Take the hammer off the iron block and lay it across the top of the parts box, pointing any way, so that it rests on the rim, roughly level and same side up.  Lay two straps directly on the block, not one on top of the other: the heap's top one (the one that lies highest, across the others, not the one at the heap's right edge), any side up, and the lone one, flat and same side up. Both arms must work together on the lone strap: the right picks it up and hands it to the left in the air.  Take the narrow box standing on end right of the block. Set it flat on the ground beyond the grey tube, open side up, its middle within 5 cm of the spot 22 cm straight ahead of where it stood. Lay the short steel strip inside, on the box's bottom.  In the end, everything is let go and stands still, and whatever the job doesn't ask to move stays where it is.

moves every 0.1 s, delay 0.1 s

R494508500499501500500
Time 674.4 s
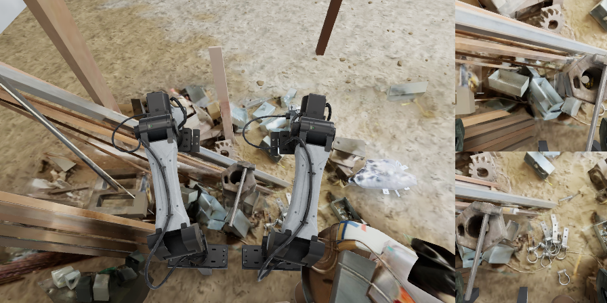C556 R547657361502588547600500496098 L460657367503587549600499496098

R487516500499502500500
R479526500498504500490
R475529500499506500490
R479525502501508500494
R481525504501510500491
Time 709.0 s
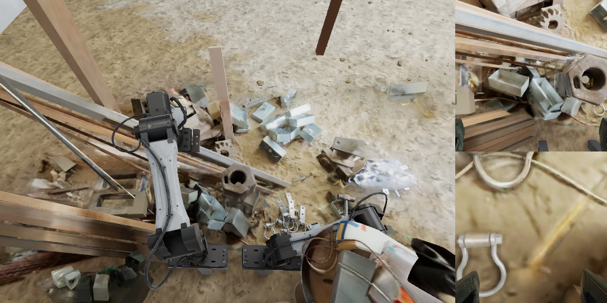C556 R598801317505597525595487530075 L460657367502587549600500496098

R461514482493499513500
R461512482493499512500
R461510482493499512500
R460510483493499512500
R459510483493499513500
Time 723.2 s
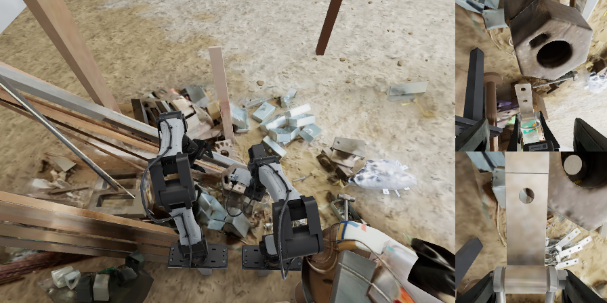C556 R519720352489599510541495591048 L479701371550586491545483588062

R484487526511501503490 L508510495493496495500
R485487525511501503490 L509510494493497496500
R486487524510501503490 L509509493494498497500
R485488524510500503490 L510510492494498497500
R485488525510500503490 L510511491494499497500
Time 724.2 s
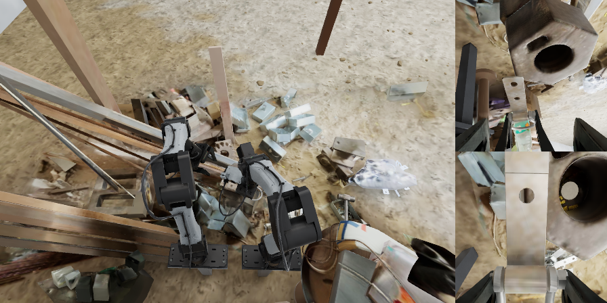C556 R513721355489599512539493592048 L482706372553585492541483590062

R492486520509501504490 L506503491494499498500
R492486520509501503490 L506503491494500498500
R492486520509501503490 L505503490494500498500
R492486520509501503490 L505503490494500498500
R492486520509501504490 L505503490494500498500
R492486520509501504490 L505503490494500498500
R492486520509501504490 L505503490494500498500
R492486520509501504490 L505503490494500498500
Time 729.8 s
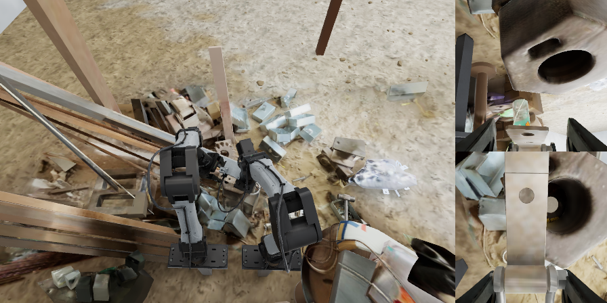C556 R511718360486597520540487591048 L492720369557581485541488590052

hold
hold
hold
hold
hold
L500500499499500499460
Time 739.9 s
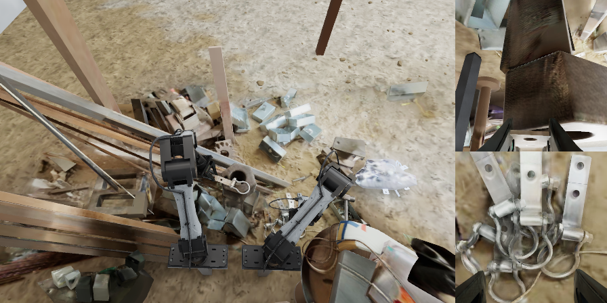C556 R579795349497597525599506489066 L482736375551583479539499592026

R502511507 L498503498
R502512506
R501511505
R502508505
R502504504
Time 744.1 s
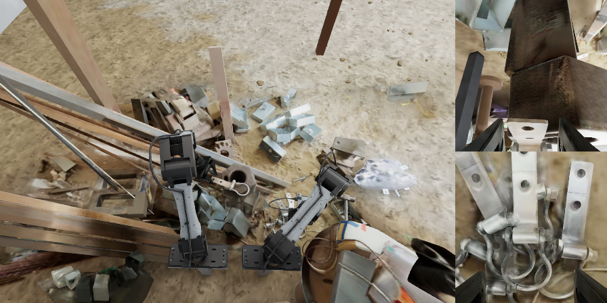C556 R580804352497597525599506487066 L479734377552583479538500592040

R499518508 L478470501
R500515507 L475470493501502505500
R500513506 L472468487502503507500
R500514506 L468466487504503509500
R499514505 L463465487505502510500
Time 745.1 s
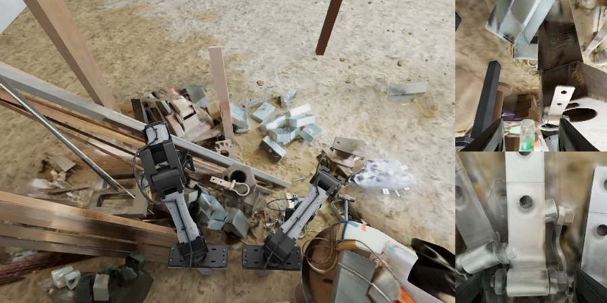C556 R579814356497596526599507487066 L459719370544588481537502593040

R500505501 L480480493504503507500
R500506501 L480480495504502507500
R500506501 L482482496504502507500
R501505501 L488485498504502506500
R501505501 L490486498504502506500
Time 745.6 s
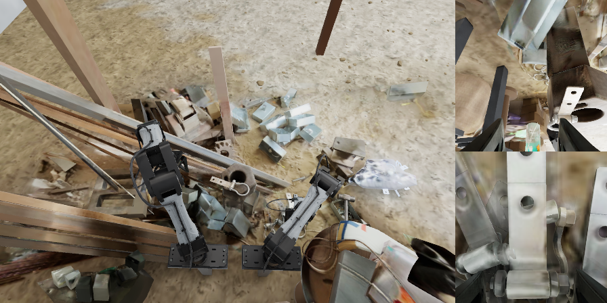C556 R579815356496596526599507487066 L453715368540590481538502592040

R501505500 L490486498504502506500
R501505501 L489486498504502506500
R501505501 L488486498503501506500
R501505501 L488485498503501506500
R501505501 L490486500504501505500
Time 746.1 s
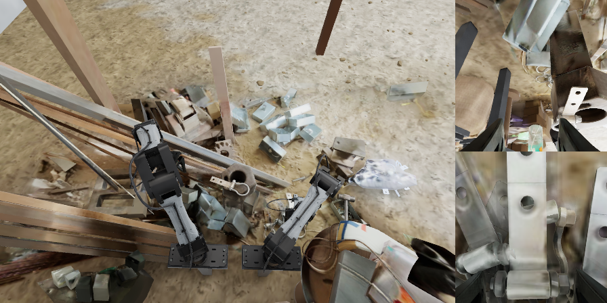C556 R579815356496596526599507487066 L451714367538590481539502592040

R501505501 L492488500504501505500
R501505501 L494489501504502504500
R501505501 L495490501504502504500
R501505500 L495490502503501504500
R501505501 L495490502503501505500
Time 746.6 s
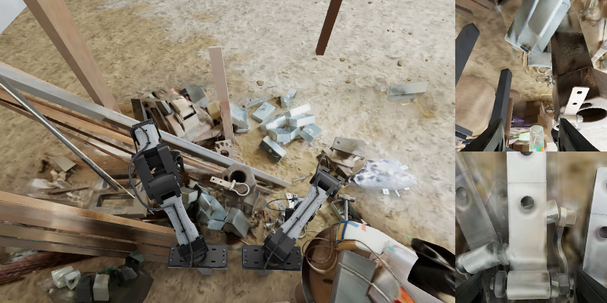C556 R579815356496596526599507487066 L450713367538591482539502592040

R501505501 L495490502503501505500
R501505501 L495491502503501504500
R501505500 L495491502504501504500
R501505500 L496490502504501504500
R501505501 L495491502504501504500
R501505501 L495491502503500504500
R501505501 L495491502503500504500
R501505500 L495491502503500505500
R501505501500499498460 L495491502503501505500
R501505501500499498460 L495491502503501505500
R502503499499499497460 L496491502504501504500
R500503499499499498460 L496491503504500504500
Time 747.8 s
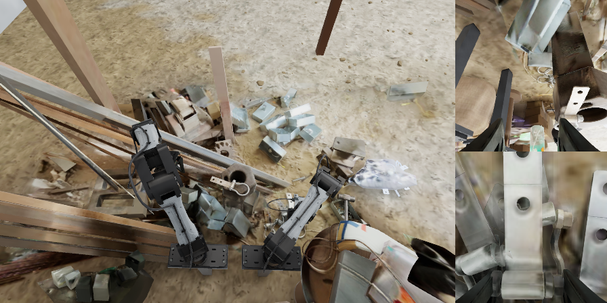C556 R580815357496596527599508487048 L450713367538591482540502592040

R500503498499499498460 L496491503504500504500
R500503498499499498460 L496491502503500504500
R500503499 L495491502503500505500
R499503499 L495491502503501505500
R499503499 L495491502503501505500
R500503499 L496491502504501504500
R499503498 L496491503504500504500
R499503498 L496491503504500504500
R500503499 L496491502503500504500
R499503498 L495491502503500505500
R499503499 L495491502503501505500
R499503498 L495491502503501504500
R499503498 L496491502504501504500
R499503498 L496491502504500504500
R499503498 L495491502503500504500
R502500498 L495491502503500505500
R504497498 L495491502503501505500
R506491498 L495491502503501504500
R508485498 L496491502504501504500
R510476498 L496491503504500504500
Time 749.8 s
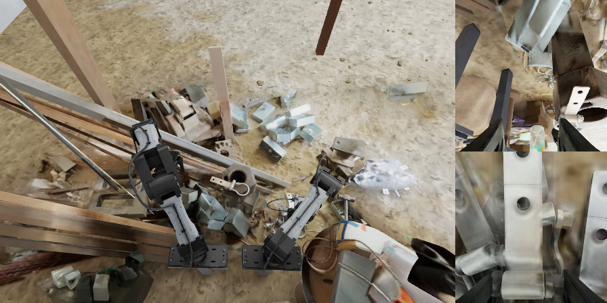C556 R580814356497596527599507487048 L450713367538591481540502592040

R512467502 L495491503504500504500
R514459505501497498490 L495491502503500505500
R514456506501496498490 L495491502503501505500
R509448508501492499490 L495491502503501505500
R506439511501489499490 L495491503504501504500
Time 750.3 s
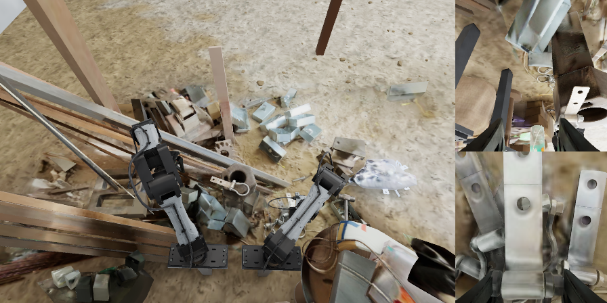C556 R580803355496597525599506490048 L450713367538591481540502592040

R502427513501485499490 L496491503504500504500
R498421514501483499490 L496491503504500504500
R494419512500481500490 L495491503503500504500
R488419509499479501490 L495491502503500505500
R485421505498479502490 L495491502503501505500
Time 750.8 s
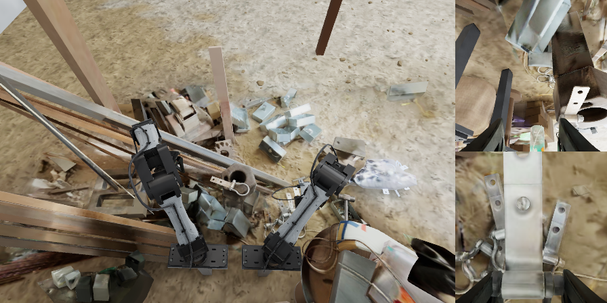C556 R583772362497596526599500510048 L450713367538591481540502592040

R482421501497479503490 L495491502503501505500
R481422500496479503490 L495491502504501504500
R482420502497479504490 L496491503504500504500
R480419504497478503490 L496491503504500504500
R477418504498477503490 L496491502503500504500
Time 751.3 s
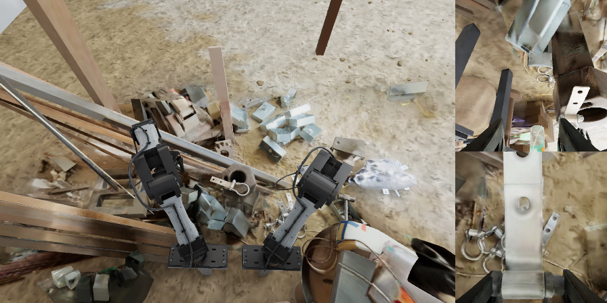C556 R581747366494597524595499531048 L450713367538591481540502592040

R465421504497476503490 L495491502503500505500
R456424502497475504490 L495491502503500505500
R450439500497477504490 L495491502503501505500
R451451498497480503490 L496491502504501504500
R452461497497482503490 L496491503504501504500
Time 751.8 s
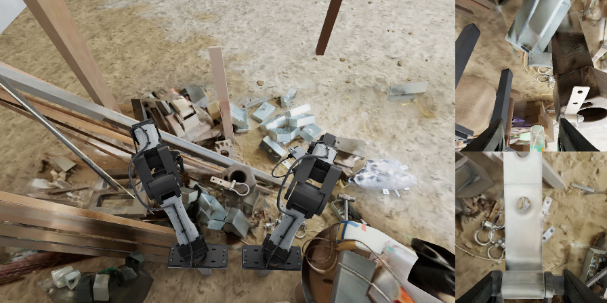C556 R568724373488597519582499557048 L450713367538591481540502592040

R465469496498487503490 L496491503504500504500
R467472500500489502490 L495491502503500504500
R464474502502489501490 L495491502503500505500
R458474505503488500490 L495491502503501505500
R465474505503490500490 L495491502503501504500
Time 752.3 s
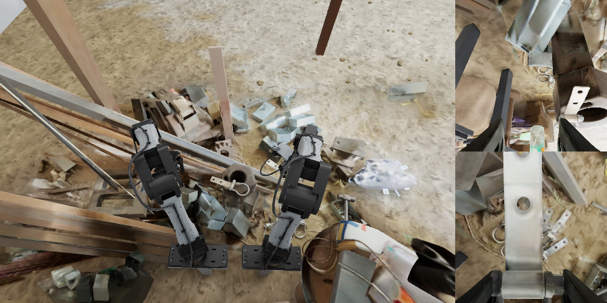C556 R552720374483598512570503571048 L450713367538591481540502592040

R467477504503493500490 L496491503504500504500
R466480505503494500490 L496491503504500504500
R461483506503493500490 L496491503503500504500
R466483505503494500490 L495492502503500505500
R467483507503494500490 L495491502503501505500
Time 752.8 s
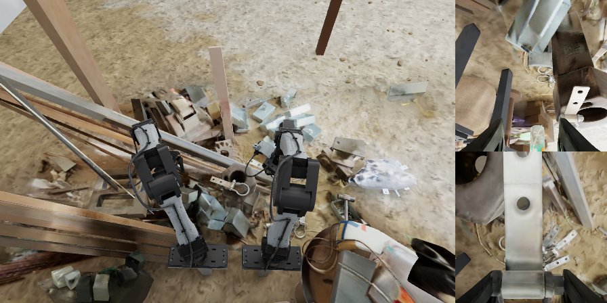C556 R536719377482598509559504581048 L450713367538591481540502592040

R467484509503494500490 L495492502503501505500
R462486511503493500490 L495491502504501504500
R468489507502494501490 L496491503504500504500
R468493506501494501490 L496491503504500504500
R467493507501494500490 L495491502503500504500
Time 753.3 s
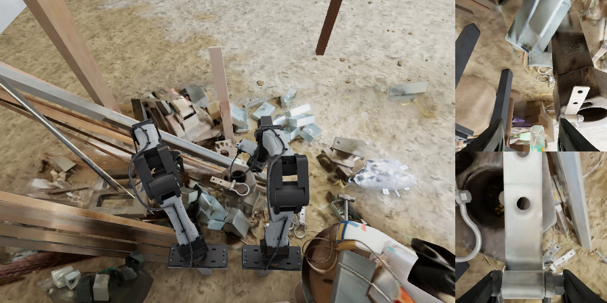C556 R522718379482598508549502587048 L450713367538591481540502592040

R462493511502493500490 L495492502503500505500
R461499510502493501490 L495491502503500505500
R466505509502494501490 L495491502503501505500
R478511508502497501490 L495491502504501504500
R485514508503499501490 L496491503504501504500
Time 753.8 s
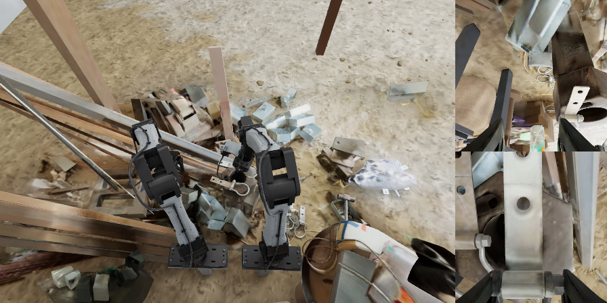C556 R508724382482598504539504592048 L450713367538591481540502592040

R492506508503500501490 L496491503504500504500
R497507506503501501490 L495491502503500504500
R499508503 L495491502503500505500
R499510500 L495491502503500505500
R499508500 L495492502503500505500
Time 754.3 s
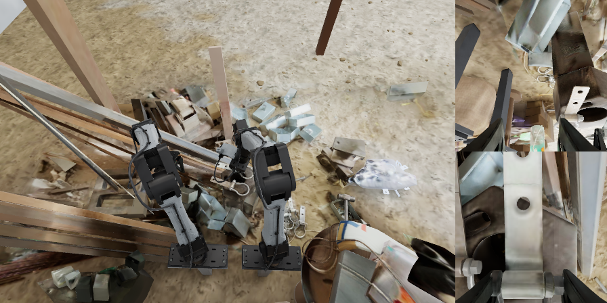C556 R506730383482598505539502592048 L450713367538591481540502592040

R499505501 L496491503504501504500
R499503501 L496491503504501504500
R499503500 L496491503504500504500
R499504499 L495491502503500504500
R499504499 L495492502503500505500
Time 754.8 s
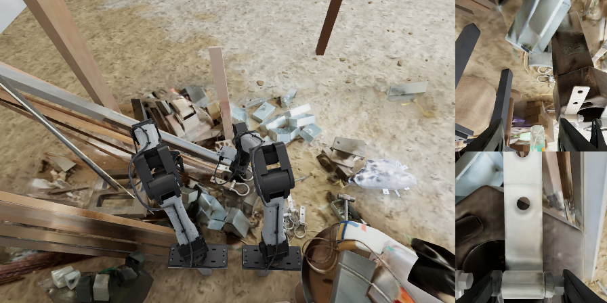C556 R506733384482598506539502592048 L450713367538591481540502592040

R499502499 L495491502503500505500
R500502498 L495491502503500505500
R501501497 L496491503504501504500
R501501496 L496491503504501504500
R501501496 L496491503504500504500
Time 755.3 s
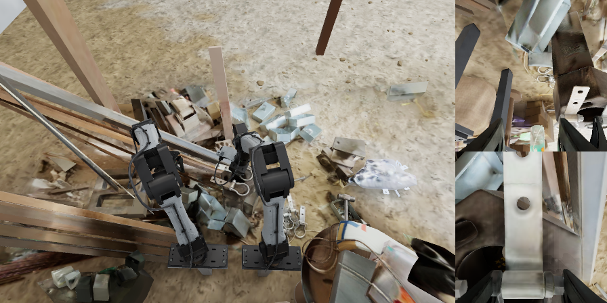C556 R506734385481598507539500592048 L450713367538591481540502592040

R501501495 L495491502503500505500
R501501495 L495491502503500505500
R501500495 L495492502503501505500
R501500495 L496491503504501504500
R501500495 L496491503504500504500
R501500495 L496491503504500504500
R501500495 L495491503503500504500
R501500495 L495492502503501505500
R501500495 L495492502503500505500
R501500496499500500515 L495492502503500505500
R501500497499500500515 L496491502504500504500
R501500497499500500514 L496491502504500504500
R500497500 L496492502503501504500
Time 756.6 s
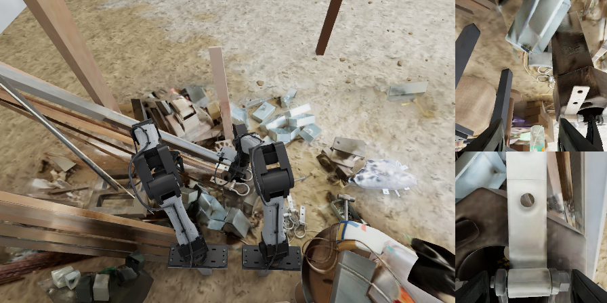C556 R506735384481598507540501592061 L450713367538591482540502592040

R500497500 L495492502503501505500
R500497500 L495492502503500505500
R500497500 L496492502503500504500
R500497500 L496492502503500504500
R500497501 L496492502503501504500
R500497501 L496492502503501504500
R500497501 L496492502503500504500
R500497501 L496492502503500504500
R500497501 L496492502503500504500
R500497501 L495492502503501504500
R500497501 L495492502503501505500
R500497502 L496492502503500504500
R500497502 L496493503503500504500
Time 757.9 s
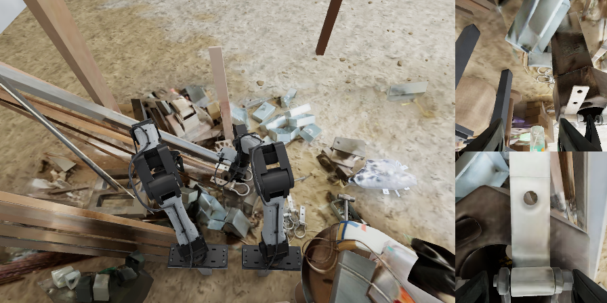C556 R506735383482598506540502592062 L450712367537591482540502592040

R500497502 L497493503503500503500
R500497503 L497494503503500503500
R499497503 L497494503503500503500
R499497503 L497494503503500503500
R500497503 L497494502503500503500
R499497503 L497494502503500503500
R499497503 L497495502502500503500
R500497503 L497497502502500503500
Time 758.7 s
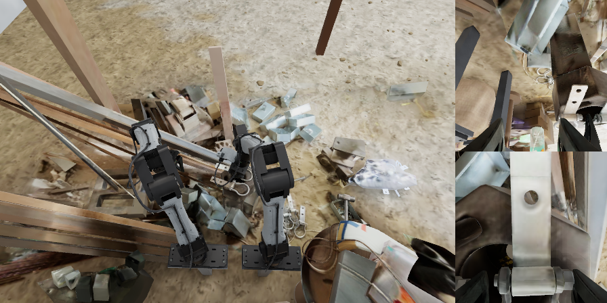C556 R506735383482598506540502592062 L450711367537591483540501592040

R499497503 L497497502
R499497503 L497497502
R499497503 L498497503
R500497503 L498497503
R500497503 L498497503
R500497503 L498497503
R499497503 L498497503
R499497503 L498498503
R499497503 L498498502
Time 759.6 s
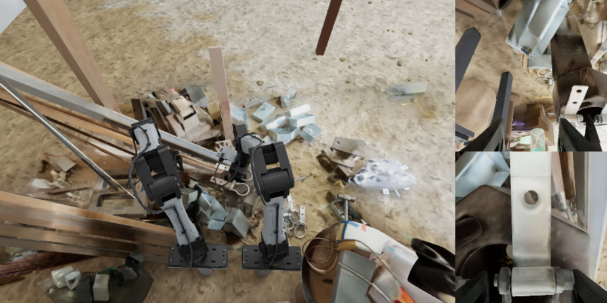C556 R506735383482598506540502592062 L449711367536592484540501592040

R499497503 L498499502
R499497503 L499500502
R500497502 L499500502
R500498502 L499500502
L499500502
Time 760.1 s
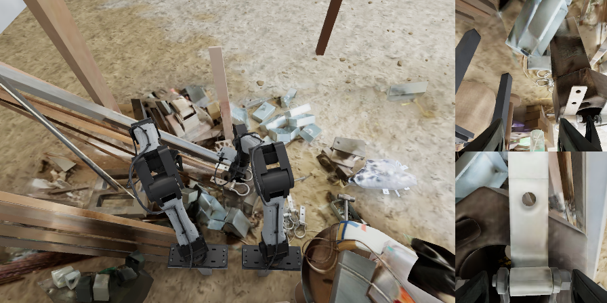C556 R506734384481598506540501592062 L449711367535592484540501592040

L499500502
L499500502
L499500502
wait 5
R499488500
R500477500
R505465497499504501500
R511458493498509502500
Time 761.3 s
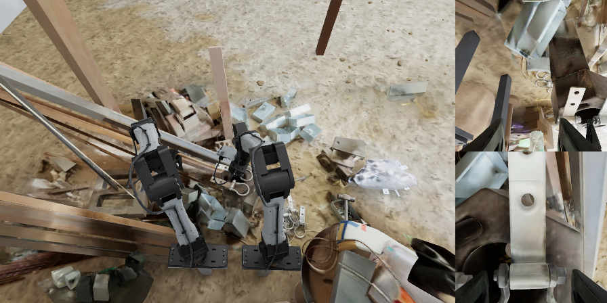C556 R506730384481598507540501592062 L449711367535593485540500592040

R518471487494516503505
R525487482491522503505
R528502480488525504506
R527508477487526504500
R526509476487526505505
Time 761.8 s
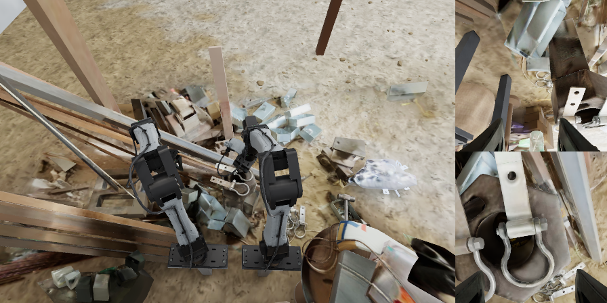C556 R515722381479598506560508580069 L449711367535593485540500592040

R525507478489527505500
R524505479490527505505
R524505480490527505500
R524505480490526505506
R524506480489526505500
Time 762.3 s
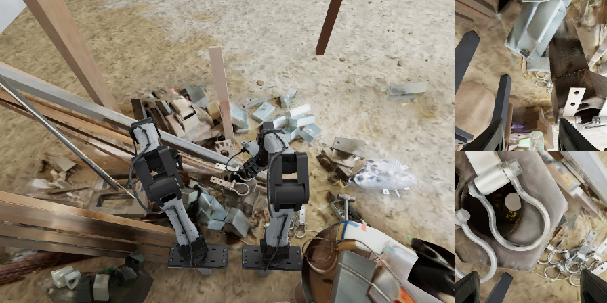C556 R527724374475597503584520551077 L449711367535593485540500592040

R523507479489526506505
R522506479489527506500
R522506479489527506505
R522505479489526505500
R522505479489526505505
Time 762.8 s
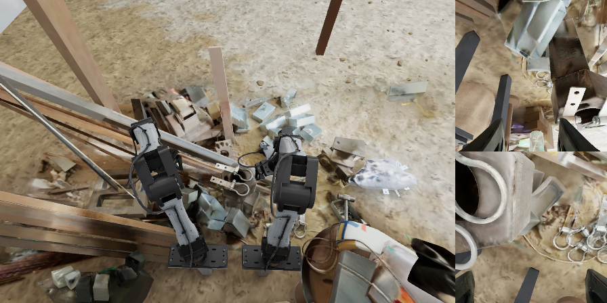C556 R538726369470595502594529518085 L449711367535593485540500592040

R522506478489526506500
R521506478489526506505
R521506478489526506500
R520506479489526506505
R519507478489526506500
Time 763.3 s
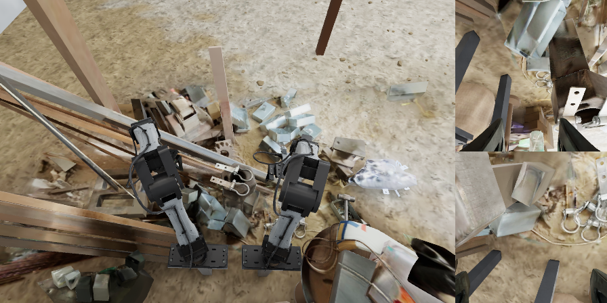C556 R549727364467594504593534487091 L449711367535593485540500592040

R517510479488526507505
R514512479488526507500
R509516482487526507500
R505521483486526508500
R501526487487526508500
